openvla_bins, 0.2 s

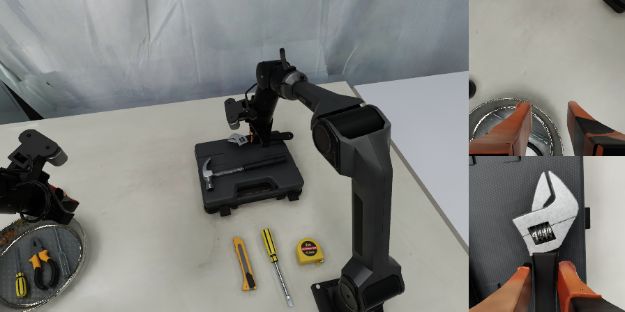R 57 -54 834, -12 57 81, -13 -82 56, 22. L -319 83 563, 19 28 94, 85 43 -30, 32. Camera 717, 2 -62 -78

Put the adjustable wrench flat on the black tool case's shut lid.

112 136 130 126 121 118 0 121 145 121 132 121 113 82
